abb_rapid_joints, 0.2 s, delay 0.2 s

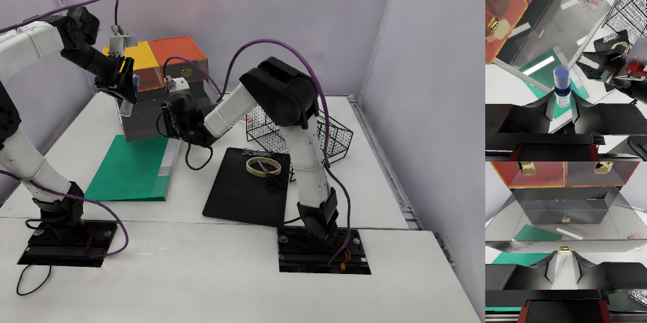R joints 59 110 61 32 32 10, 338 96 122, 87 42 -24, 43 -90 -1, 35. L joints -8 78 78 -55 23 11, 307 211 225, 48 -45 -75, -49 -85 20, 29. Camera -437 -137 637, 76 3 -65, 4 -100 0
T_ROB_R: MoveAbsJ [58.9,110.4,61.2,32.2,32.3,9.9], vmax, fine, tool0;
T_ROB_R: g_MoveTo 35.0;
T_ROB_L: MoveAbsJ [-7.7,78.4,78.5,-55.4,23.1,11.2], vmax, fine, tool0;
T_ROB_L: g_MoveTo 28.6;

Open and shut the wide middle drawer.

T_ROB_R: g_MoveTo 0.0;
T_ROB_L: MoveAbsJ [-15.8,92.8,93.5,-63.1,8.0,24.6], vmax, fine, tool0;
T_ROB_L: g_MoveTo 0.0;
